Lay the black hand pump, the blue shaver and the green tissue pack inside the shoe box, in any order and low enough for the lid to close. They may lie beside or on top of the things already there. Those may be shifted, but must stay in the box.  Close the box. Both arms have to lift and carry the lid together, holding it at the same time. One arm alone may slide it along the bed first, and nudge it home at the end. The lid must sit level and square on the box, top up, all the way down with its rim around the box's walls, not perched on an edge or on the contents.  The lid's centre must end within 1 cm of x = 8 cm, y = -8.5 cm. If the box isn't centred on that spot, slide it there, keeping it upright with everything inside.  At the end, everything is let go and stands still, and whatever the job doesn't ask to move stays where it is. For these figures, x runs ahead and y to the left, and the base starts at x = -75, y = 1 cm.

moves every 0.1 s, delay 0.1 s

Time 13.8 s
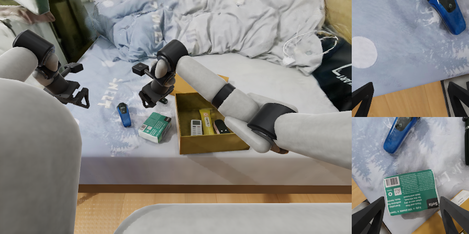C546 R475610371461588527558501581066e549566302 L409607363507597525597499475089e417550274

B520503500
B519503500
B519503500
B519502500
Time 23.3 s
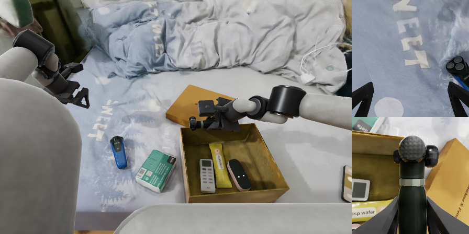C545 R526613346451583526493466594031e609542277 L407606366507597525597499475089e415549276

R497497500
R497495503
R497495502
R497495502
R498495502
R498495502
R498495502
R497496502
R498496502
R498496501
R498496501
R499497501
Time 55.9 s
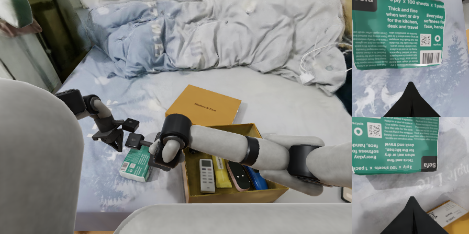C545 R482631326477591534525472593000e566579293 L448632333526591467477473407000e412546270

R496505498 L499504501
R498498500 L498499502
R498498500 L498498502
R498498500 L498497502
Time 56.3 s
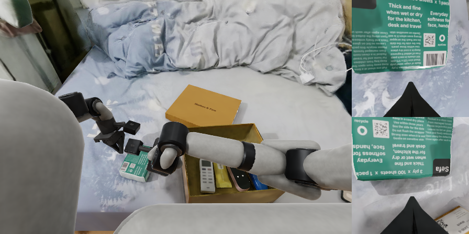C545 R481634325476591533524473593000e565580292 L448634333526591466476472407000e413548271

R498498500 L498498502
R498498500 L497498502
R498498500 L498498502
L498497503
L498498502
L498498502
L498498502
L498498502
L498498502
L498498502
L498498502
L499498502
hold
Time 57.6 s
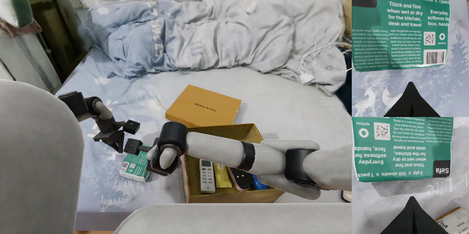C545 R481634325476591533524473593000e565580292 L448634333525591466476472407000e413548271

hold
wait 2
R500504500 L499505500
R499509501 L499510500
R498518502 L501518500
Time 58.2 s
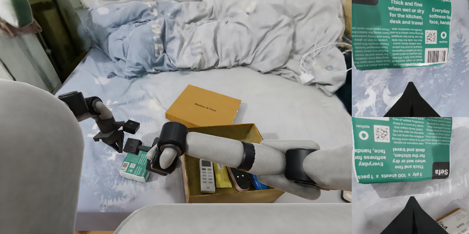C545 R480635326475591534525472593000e565581291 L447635334525591466476472407000e413549271

R499526501500499500500e497509492 L503525499500499499500
R499521500e498510491 L503521499
R500515498 L503514500
R499508500 L504506502
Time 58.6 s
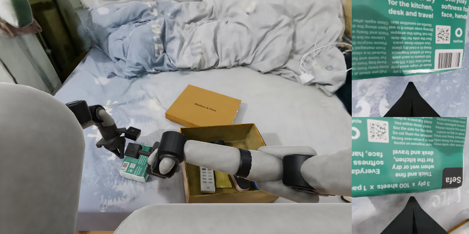C545 R479642327474591534524472593000e564583290 L447643333525590465477470407000e415553272

R496502501 L506501502e502495504
R490500501 L511499500e502493504
R487500502e486506497 L515499498
R488501502e486507497 L516499499
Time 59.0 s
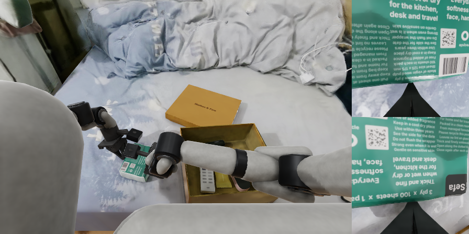C545 R477643328474590534524472593000e562584290 L449644333524591466477471407000e415553273

R487501499 L518499497
R489500500 L517500496
R490498499 L517499496
R491497499 L517499495500502497500
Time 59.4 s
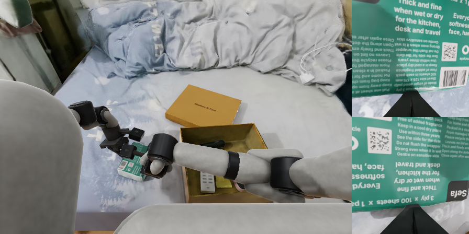C545 R475644328477591534523471593000e558585289 L449644334523592467480471406000e415552273

R492497498 L517500495500502497500
R492497498 L517500495500502496500
R492497498 L518500495500503496500
R492496498 L518500495500503496500
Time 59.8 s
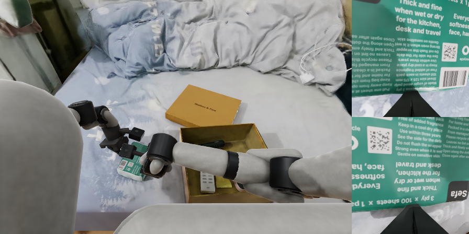C545 R475644328477591534523471593000e558585289 L449643334522592468480472406000e415552273

R492497498 L518500495500503496500
R492497498 L518500495499503496500
R492497498 L518500494499502496500
R492492498 L517496494500502496500
R492488498 L518492495500502496500
R496478500 L520482496499502496500
R497468502499499502500 L522474497499501495500
R506457508500497501500 L530464501499500494500
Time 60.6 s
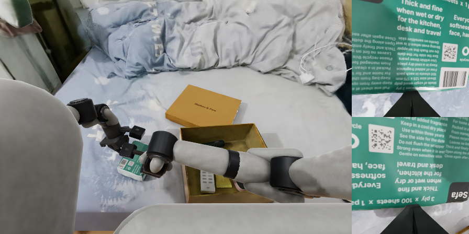C545 R476640328478592532523473593000e560583291 L451638334523592469481473406000e414549273

R513452512501496501500 L537459502498499494500
R520450515502496500500 L543456504499500493500
R522450516501496499500 L545455504499500493500
R525453514501495499500 L547457502498499493500
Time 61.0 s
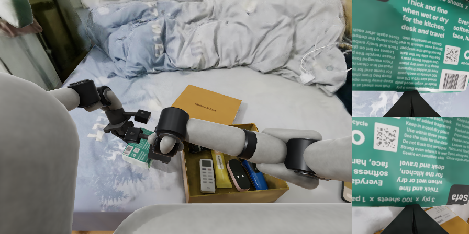C545 R484625331479593531519473594000e566574295 L458624338527592470484474405000e414543274

R527455514502495499500 L550460502499499493500e508485512
R533465510502495500500 L555468498499499494500e510489514
R536473506501494501500 L559476494499498495500
R544484501500494500500e547442487 L567486489499498495500
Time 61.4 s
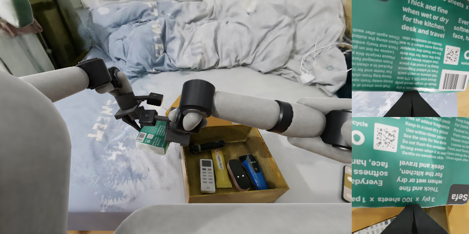C545 R497611336479593530513473595000e579557298 L471611340531591472490473404000e417539278

R547491497501493500500e547440478 L570494484499498495500
R550493496501493501500 L572496481499498495500
R549493496501493502500 L571496481498498495500
R548494494501493502500 L570495478498499496500
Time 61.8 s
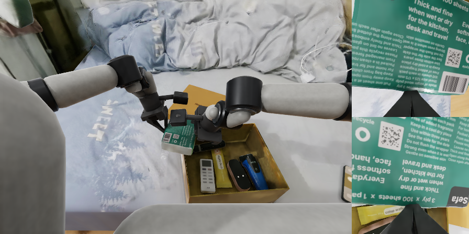C545 R517610334477594526504474596000e597537289 L491610338535590474499473404000e422543284

R546495489501493502500 L569496474499499497500
R543497482501493503500 L565496467499499499500
R540498477501494505500 L563496462499499499500
R533498475500494505500 L556498459498500499500
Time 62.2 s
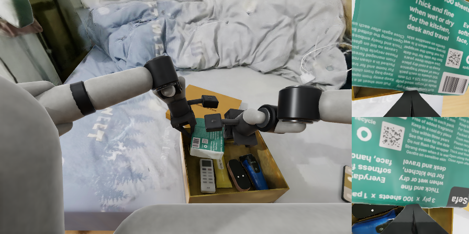C545 R538610330473593525497473596000e609523271 L512610332535591478508474404000e431550291

R527499475500495505500e505474460 L549498460498501499500
R513497482500496505500e500480474 L536497469498502499500
R505495490501497504500 L528496477499502498500
R495492499502497503500 L518495486499502498500
